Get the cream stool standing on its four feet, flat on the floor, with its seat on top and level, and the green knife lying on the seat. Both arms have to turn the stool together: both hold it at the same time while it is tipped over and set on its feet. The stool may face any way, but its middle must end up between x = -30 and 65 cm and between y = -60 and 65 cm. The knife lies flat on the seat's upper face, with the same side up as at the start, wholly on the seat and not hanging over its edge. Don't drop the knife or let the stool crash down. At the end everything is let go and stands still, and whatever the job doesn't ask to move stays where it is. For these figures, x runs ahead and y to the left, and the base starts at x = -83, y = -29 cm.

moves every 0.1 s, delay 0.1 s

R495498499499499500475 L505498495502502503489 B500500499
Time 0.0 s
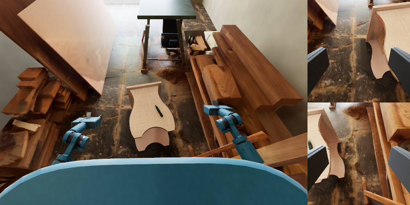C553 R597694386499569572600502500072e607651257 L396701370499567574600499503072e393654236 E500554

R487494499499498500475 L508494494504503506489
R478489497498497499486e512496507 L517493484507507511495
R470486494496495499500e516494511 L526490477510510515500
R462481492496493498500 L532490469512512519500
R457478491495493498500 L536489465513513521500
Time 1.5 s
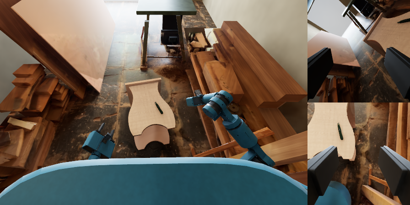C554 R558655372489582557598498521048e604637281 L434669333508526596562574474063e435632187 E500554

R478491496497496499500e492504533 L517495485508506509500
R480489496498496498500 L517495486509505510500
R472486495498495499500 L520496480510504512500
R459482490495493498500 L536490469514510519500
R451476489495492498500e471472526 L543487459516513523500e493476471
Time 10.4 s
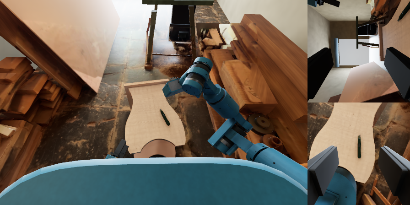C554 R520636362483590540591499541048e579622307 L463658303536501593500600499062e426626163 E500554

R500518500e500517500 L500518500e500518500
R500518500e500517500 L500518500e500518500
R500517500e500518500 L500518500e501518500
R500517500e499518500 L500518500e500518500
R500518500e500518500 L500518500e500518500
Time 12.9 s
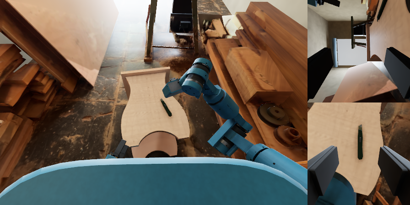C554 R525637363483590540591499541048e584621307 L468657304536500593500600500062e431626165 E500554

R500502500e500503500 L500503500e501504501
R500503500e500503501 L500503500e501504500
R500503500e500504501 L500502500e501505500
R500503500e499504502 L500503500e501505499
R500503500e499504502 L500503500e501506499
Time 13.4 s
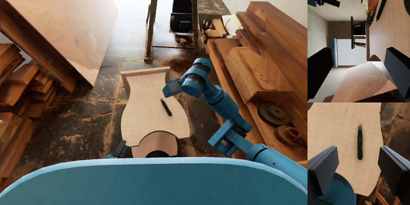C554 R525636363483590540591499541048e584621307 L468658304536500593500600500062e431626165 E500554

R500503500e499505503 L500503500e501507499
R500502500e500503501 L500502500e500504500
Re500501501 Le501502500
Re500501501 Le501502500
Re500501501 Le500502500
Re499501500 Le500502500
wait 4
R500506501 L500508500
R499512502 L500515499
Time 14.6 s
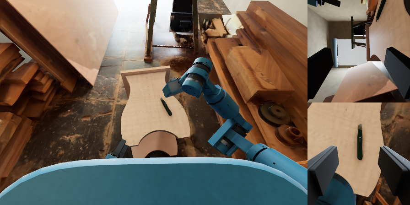C554 R524633363483590540591499541048e583619307 L467654304536500593500600500062e429624165 E500554

R499521503 L500526499
R500529504e515508495 L500533499e492514512
R500533505e517508495 L500536499500501500500e488517514
R502532506 L500536499
R501533505 L499537500
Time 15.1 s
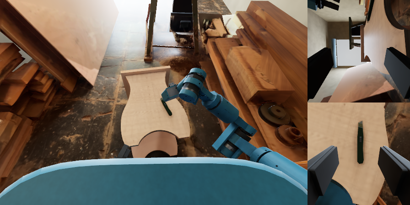C554 R523644365482590541591499541048e588622305 L467667303537500593500600500062e427628169 E500554

R500534504 L500536500
R499533504 L503532504e490518519
R500533504e509507494 L504527509e488519521
R500533505e509506495 L507520515500501500500
R501533506 L509514520
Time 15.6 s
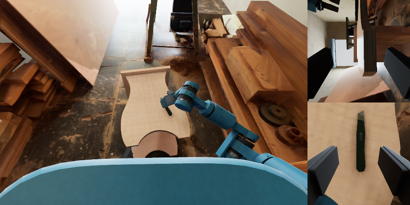C554 R523663368482590541591500541048e592627300 L468686305537501593500600499062e424636179 E500554

R499533507 L511507527
R498532507 L513503532
R498524507 L512500528e500513524
R498518507 L510499523e496511520
R498514506 L508499517
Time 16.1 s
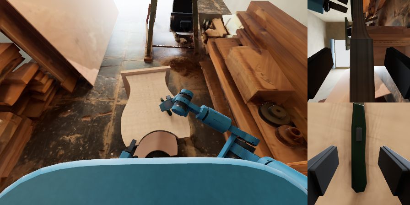C554 R522677372483590540591499540048e593630297 L474689317537501593500600499062e426642190 E500554

R498511504 L506500514
R499506502 L503500507
Re503498503 L500500502
Re503498503
hold
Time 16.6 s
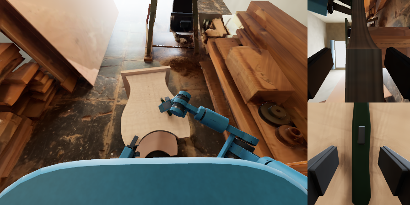C554 R521682373483590540591499541048e592629297 L476689323538500593500600500062e426644195 E500554

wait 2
R499501500
R500502500
R500503500
R500503500
R500502500
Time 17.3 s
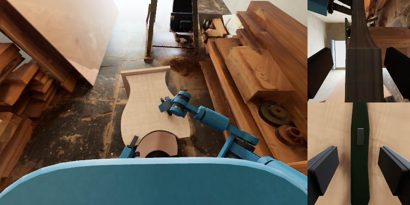C554 R521682374483590540591499541048e592629297 L476689323538500593500600500062e426644195 E500554

R500503500
R500503499
R500503499e504498503
R500503500e505497504
R501502501
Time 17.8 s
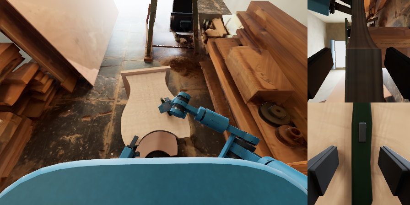C554 R521684373483590540591499541048e593629297 L476689323538500593500600500062e426644195 E500554

R500502501
R500503500
R500500500
R500500500
hold
hold
R500500500
R500498500
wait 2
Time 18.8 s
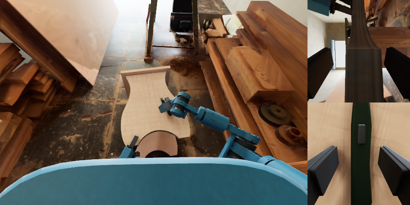C554 R521684373483590540591499541048e593629298 L476689323538500593500600500062e426644195 E500554

hold
hold
R500501500500500500460 L500500500500501500460
R500501500500500500460 L500500500500501500460
R500500500500500500465 L500500500501500500469
R500500500500500500480 L500500500500500500485
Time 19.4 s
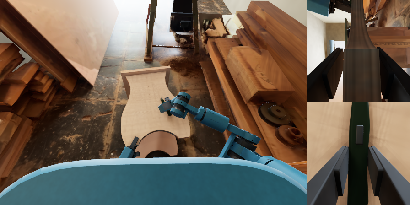C554 R521683373483590540591499541021e593629298 L476690323538501592500600500030e426644195 E500554

R500501500500500500480 L500500500500500500494
R500501500500500500480
hold
hold
L500501500500500500506
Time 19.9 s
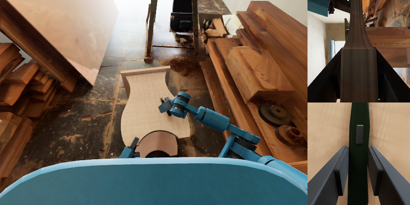C554 R521683373483590540591499541021e593629298 L476690323538501592499600500023e426644195 E500554

hold
hold
hold
L500500500500500500504
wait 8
R500495500 L498500501
R500489500 L496500502
R499486500 L495501501
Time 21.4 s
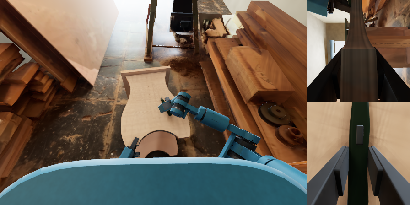C554 R521682373483590540591499541021e593628298 L476690323538501592499600500023e426645195 E500554

R499486501 L494500501e487504502
R499486501 L494500502e485505502
R500486500 L495500501
R500490500 L496500501
R500490500 L495500502
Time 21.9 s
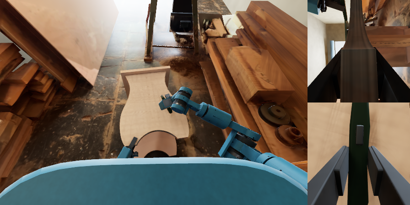C554 R521675373483590540591499541021e593626301 L474690323539501592498600500023e421646195 E500554

R501488500 L494500502
R501486501 L493500502
R501486501 L492500502e486504502
R501486500500501500490e504492508 L493500502e484504503
R501491500e504494507 L496500501
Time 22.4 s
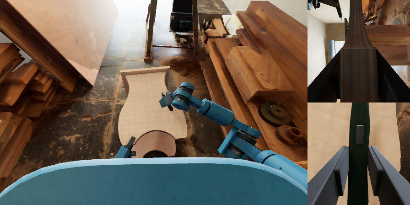C554 R522668373483590540591499541021e594624303 L470690324539501592498600500023e417647196 E500554

R504491501500502500490 L494500501
R506489500 L492500503
R506488501500502500490 L491500503
R507489501500503500490 L490500502
R506490500 L492500502
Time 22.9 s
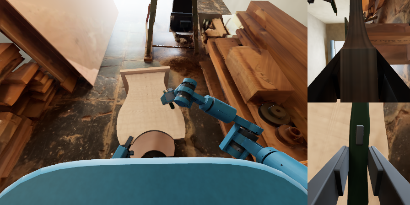C554 R524662373485590540593499537021e595622305 L467690325539501592498600500023e413647196 E500554

R507492500500503501490 L492501502
R510492500500504501490 L492500502e488502503
R512493500500504500490 L491500502e487502503
R512493500500505500490 L491500502
R511492500500504500490 L492500503
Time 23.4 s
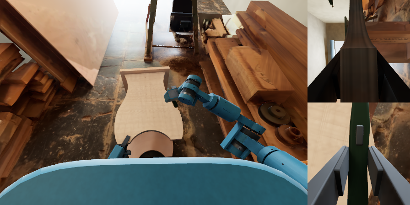C554 R529658373487590541595500531021e597621306 L463690325539501592498600500023e409648197 E500554

R506495500 L495500502
R507497501500503500490 L495500502
R511496500500504500490 L493500502
R512494500500504500490 L492500502
R513494500500505500490 L492501502
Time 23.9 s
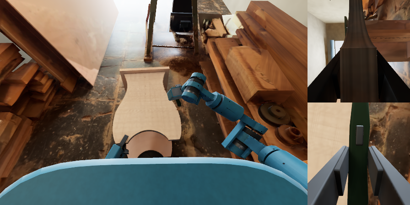C554 R534655373489590542597500526021e598621306 L460690326539501592498600500023e406648197 E500554

R513495500500505500490 L492500502
R509496500499504500490 L493500502
R510496500499504501490 L493500502
R512495500500504501490 L492500502
R513495500500504500490 L492500502
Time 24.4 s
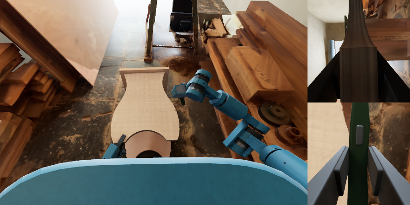C554 R541652374493591542599500517021e601621307 L456690327539501592498600500023e403648197 E500554

R512494500500505500490 L492500502
R512494500500505500490 L491500502
R510496500500503500490 L493500501
R510496500500504500490 L494501502
R512495500500505500490 L493501502
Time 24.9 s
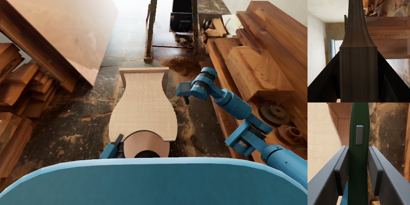C554 R547650373496591542600500509021e603620307 L452690328539501592498600500023e400648198 E500554

R513494500500504500490 L492500502
R513494500499504500490 L491500502
R513494501499505500490e499502499 L491500502
R509496501500504500490e498503498 L494500501
R508497499500503501490 L494500502
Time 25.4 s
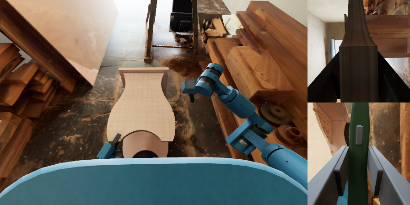C554 R554646374500591542600500500021e604620307 L449690329539501592498600500023e397648198 E500554

R512495499500504500490 L492501502
R513494500500505500490 L491501502
R512495500500505500490 L492500502
R513495500500505500490 L492500502
R510496500500504500490 L493501501
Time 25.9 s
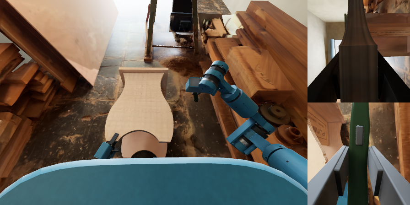C554 R560644373503591541600500492021e605620307 L445690329539501592498600500023e395648199 E500554

R510496500500503500490 L494501501
R512495500499504501490 L493500502
R513494500499505501490 L492500502
R513494500500505500490 L491501502
R513494500500505500490e498502499 L491501502
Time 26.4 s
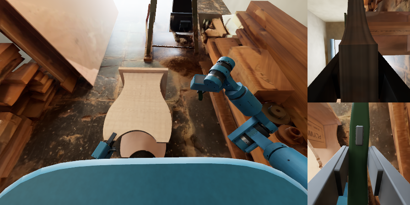C554 R566641373506592540599501484021e607619308 L442690330539501592498600500023e392648199 E500554

R510496500500503500490e497502499 L493500501
R508497500500503500490 L493500501
R512495500500504500490 L492501502
R512494500500505500490 L492500502500501499500
R513494500500505500490 L492501502
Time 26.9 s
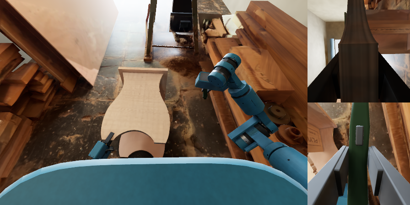C554 R573638373509592539597500477021e607619308 L438690331539500592499600500023e389648200 E500554

R513495500500504500490 L492501502
R509496500500504500490 L494501501
R510495500499504500490 L493500501
R512495500499504501490 L492500502
R512494500500505501490e499501500 L491501502
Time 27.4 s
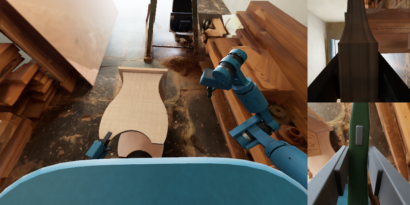C554 R579635373512592537595500469021e609618309 L434690331540500592499600500023e385648201 E500554

R512495500500505500490e497501500 L491501502
R512495500500504500490 L491500502
R509496500 L494501501
R507497500500503500490 L492501501
R509496500500504500490 L487500503
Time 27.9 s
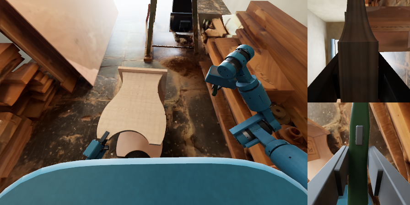C554 R585633373515592536592500462021e609617309 L431690332540500592499600500023e382647202 E500554

R510495500500504500490 L485500503
R506498500 L486501503
L486501503
L486501503
L485501503
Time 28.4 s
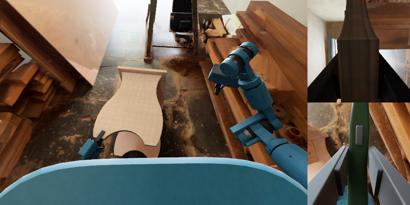C554 R588631373516592536591500458021e610616310 L424690333540500592499600500023e377646203 E500554

Re494503499 L485501503
Re494503499 L485500503
L485500502e495498501
L485501502e495499501
L486501503
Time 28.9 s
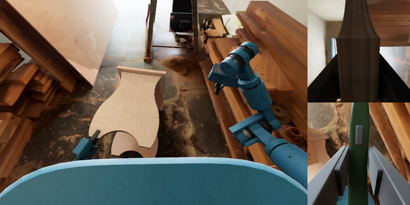C554 R588631374516592536591501458021e609617310 L416690334540500592499600500023e373645205 E500554

L486501503
L485501503
L485500503
L485500502
L485501502
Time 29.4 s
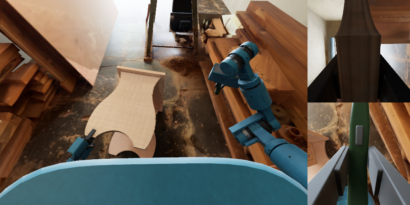C554 R588631374516592536591501457021e609617310 L409690336540500592499600500023e368644207 E500554

L485501503
L486500503
Re494502499 L486500503
Re494503499 L485500502
L485501502
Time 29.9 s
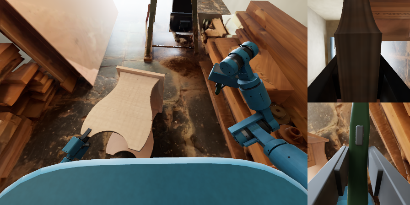C554 R588631374516592536591501458021e608617310 L402690337540500592500600500023e363642209 E500554

L485501503
L485501503
L485500502
L485501502
L485501502
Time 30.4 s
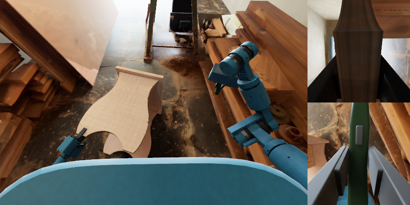C554 R588631374516592536591501458021e608617309 L395690338540500592500600500023e359641211 E500554

L486500502
L485500502
L486501503
L485501503
L485500502
